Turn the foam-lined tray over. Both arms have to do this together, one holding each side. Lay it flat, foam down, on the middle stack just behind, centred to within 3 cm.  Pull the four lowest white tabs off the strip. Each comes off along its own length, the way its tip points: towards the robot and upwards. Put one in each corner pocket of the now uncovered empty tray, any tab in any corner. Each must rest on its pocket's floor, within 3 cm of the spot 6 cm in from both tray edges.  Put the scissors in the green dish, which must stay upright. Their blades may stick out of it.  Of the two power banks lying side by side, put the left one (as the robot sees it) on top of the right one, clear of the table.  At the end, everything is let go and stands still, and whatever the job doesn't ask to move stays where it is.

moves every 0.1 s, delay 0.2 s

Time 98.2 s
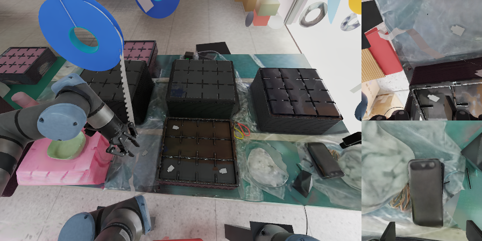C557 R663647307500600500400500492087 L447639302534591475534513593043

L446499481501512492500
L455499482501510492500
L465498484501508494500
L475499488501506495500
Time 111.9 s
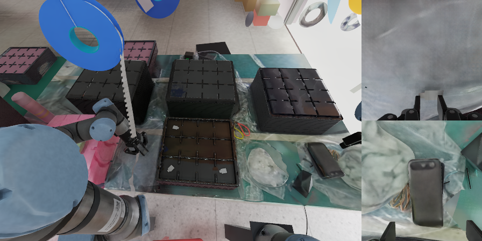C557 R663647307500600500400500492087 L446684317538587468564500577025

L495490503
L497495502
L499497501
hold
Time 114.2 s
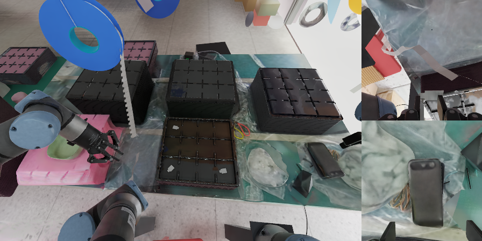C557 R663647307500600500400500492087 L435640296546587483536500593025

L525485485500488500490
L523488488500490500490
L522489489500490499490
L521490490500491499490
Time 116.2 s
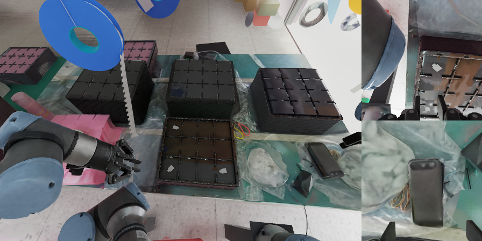C557 R663647307500600500400500492087 L460626283549587502496500600025

L510495496500496500490
L509496496500497500490
L508496497
L507497497500497500490
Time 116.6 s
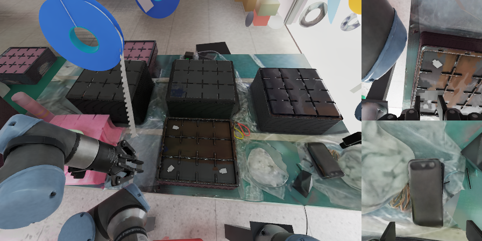C557 R663647307500600500400500492087 L463625282549587504492500600025

L506497498
L506497498
L505497498
L505497499500498500490
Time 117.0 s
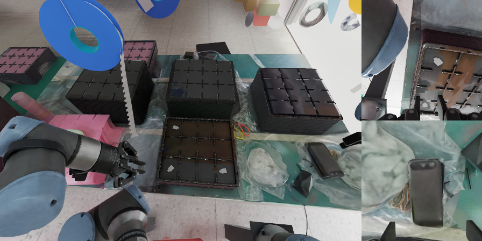C557 R663647307500600500400500492087 L464624282549587505490500600025

L504498499
L504498499
L504498499501498500490
L504498499
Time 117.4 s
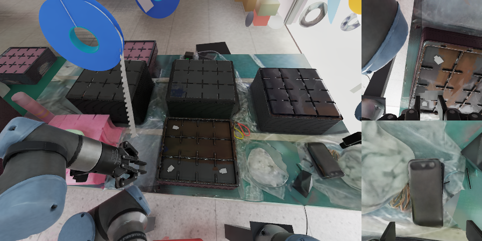C557 R663647307500600500400500492087 L465624281549587505489500599025

L504498499
L504498499
L504498499500498500490
L504498499
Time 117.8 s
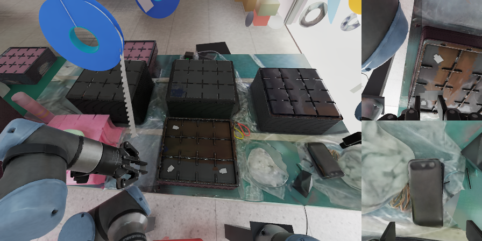C557 R663647307500600500400500492087 L466623281549587507487500599025

L504498499
L503499499
L502499499
hold
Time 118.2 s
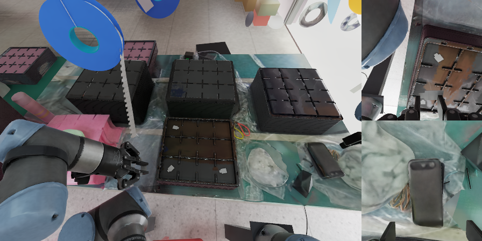C557 R663647307500600500400500492087 L467623281549587507486500599025

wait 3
L500500501
L498499504499499501490
L495498509498498502490
L491497516497497504490
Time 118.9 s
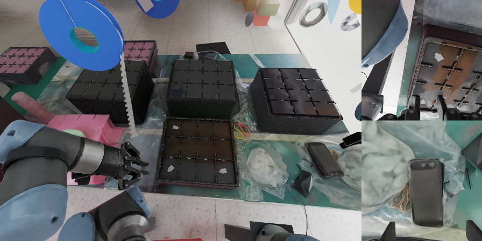C557 R663647307500600500400500492087 L467623281549587507486500599025

L488497524496496505490
L486497533496495507490
L487498542496494508490
L489500552496492509490
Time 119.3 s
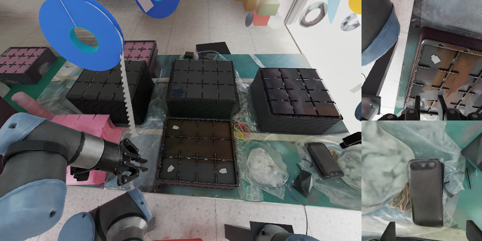C557 R663647307500600500400500492087 L466622284546588507483501599025

L494502561496491509490
L502506570497489509490
L512510578498488509490
L523515584499486509490
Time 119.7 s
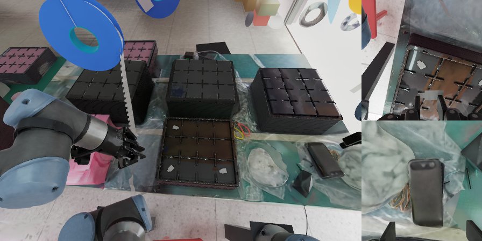C557 R663647307500600500400500492087 L463622295540592506477503597025

L537521587501485508490
L551526588503484507490
L565532586504483505490
L579538581505483503490
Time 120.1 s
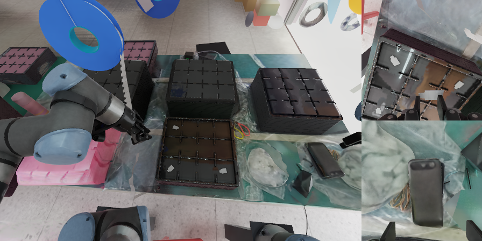C557 R663647307500600500400500492087 L467624315532594509467503594025

L591543573506482501490
L602548563506482499490
L609551551507482496490
L586541534505487496490
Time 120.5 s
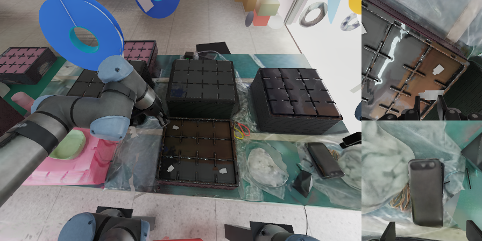C557 R663647307500600500400500492087 L483633335527595516453498588025

L587542524505487495490
L588543515505488494490
L594547509505488493490
L596549502504488491490
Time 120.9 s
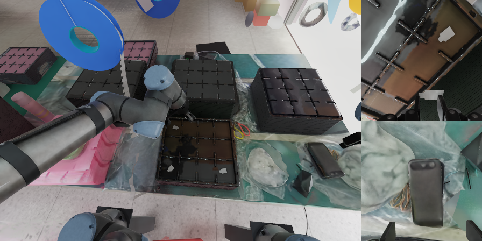C557 R663647307500600500400500492087 L506643346527593524442495582025

L592548495504488491490
L583545490503489491490
L571540487502491492490
L557533486502493493490
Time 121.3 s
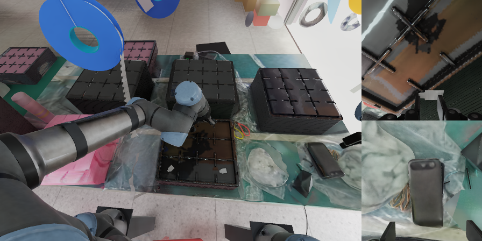C557 R663647307500600500400500492087 L529654347530590531434496575025

L541524489501495495490
L526516492501497496490
L514510496
L507506498
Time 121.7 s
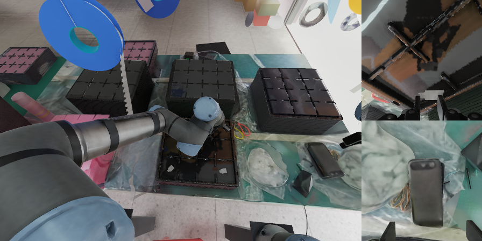C557 R663647307500600500400500492087 L544662345533588535429499571025

L503503499
L501503500
L500502500
L499502500
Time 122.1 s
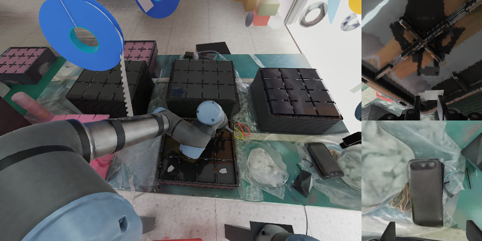C557 R663647307500600500400500492087 L546663344535587535429500570025

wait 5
L500504500
L500508500
L500509500
L500510500
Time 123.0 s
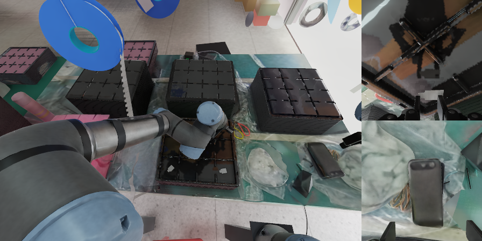C557 R663647307500600500400500492087 L546664344535587535429500570025

L500507500500500500523
L500505500500500500523
L500503501500500500523
L500501501500500500523
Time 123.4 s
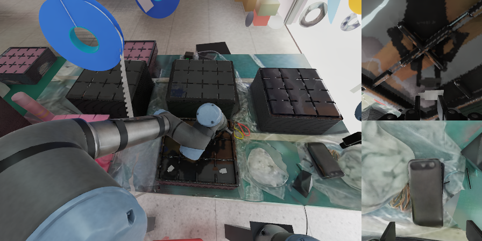C557 R663647307500600500400500492087 L546666344534587535429500570025

L500500501500500500521
L500500500500500500505
hold
hold
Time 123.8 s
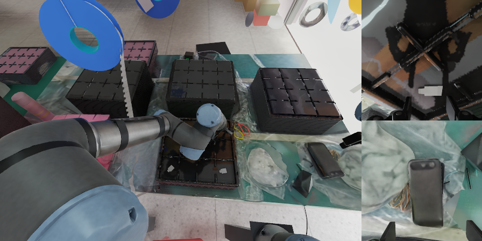C557 R663647307500600500400500492087 L546667344534587535429500570048

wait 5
L501491500
L501482500
L516467498501492501511
L532454495502484501511
L547445493503476501521
L556439491504472501521
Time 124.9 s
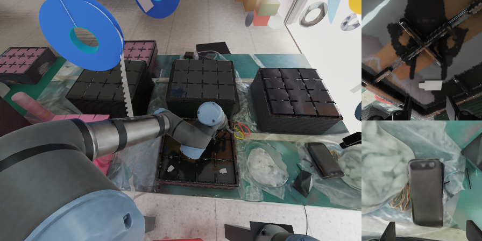C557 R663647307500600500400500492087 L547664344533587536427500569048

L561436490504469501523
L563436489504468501519
L549451490503475501522
L549451490503475501519
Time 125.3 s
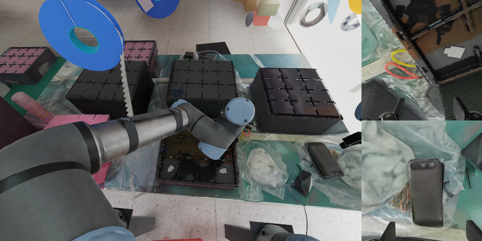C557 R663647307500600500400500492087 L562648342522586545412497548068

L551450490503475501513
L540461492503480501510
L529472494502486500500
L516483496502492500500
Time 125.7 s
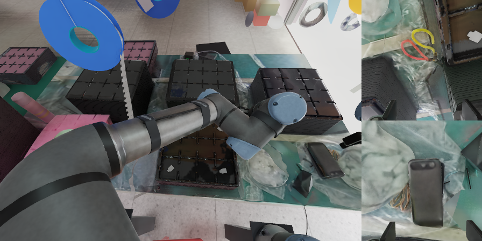C557 R663647307500600500400500492087 L572638340512586550405495531085

L508492497501496500500
L504496498
L502498499
hold
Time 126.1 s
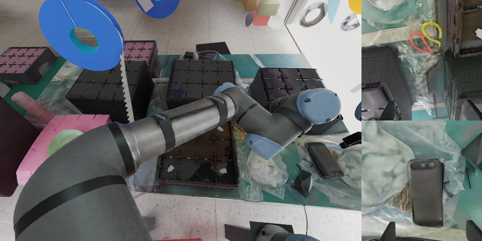C557 R663647307500600500400500492087 L578632339507585553403495522087

hold
hold
hold
hold
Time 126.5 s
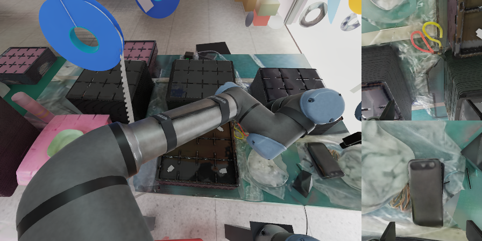C557 R663647307500600500400500492087 L578632339507585553402494521087

L499503501500499500500
L499509502499496500500
L500518504498490500500
L500529506497484501500
L500539507497478501500
L499549508498472502500
L498557508499468502500
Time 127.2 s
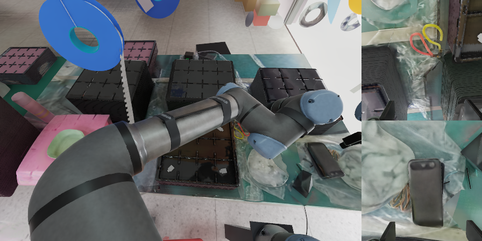C557 R663647307500600500400500492087 L578636340503585552401495515087

L497562509500465503500
L495565508502463503500
L494565508504463503500
L493564507506464503500
